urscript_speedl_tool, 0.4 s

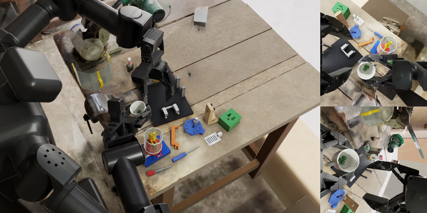R -71 1089 704, 35 44 83, 93 -22 -28, 60. L -8 1039 718, 6 97 -23, -92 15 37, 84. Camera 1211, 0 84 55, 100 0 0

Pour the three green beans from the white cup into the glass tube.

speedl(in_tool([0.130, 0.114, -0.156, -0.35, 0.17, -0.54]), a=5) # right
rq_move(206) # right
speedl(in_tool([0.000, 0.000, 0.000, 0.00, 0.00, 0.00]), a=5) # left
rq_move(46) # left
